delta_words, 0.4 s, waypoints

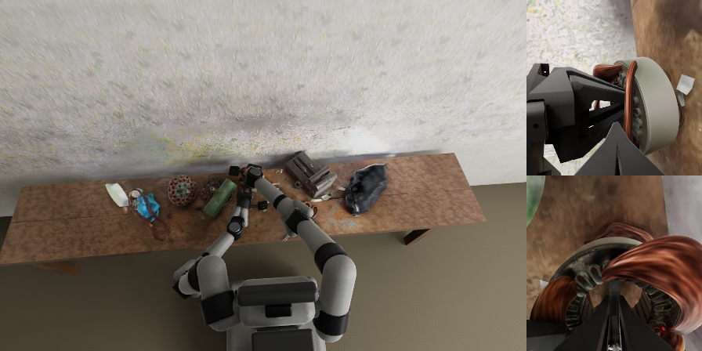R -87 1265 670, -15 97 21, 18 -18 97, 8. L -97 1240 628, 20 22 96, -12 97 -20, 0. Camera 1309, -2 88 48, 100 2 0

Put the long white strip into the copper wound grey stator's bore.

R down 2 near 1 close 2 L right 1 down 2 near 1 tipaway 0
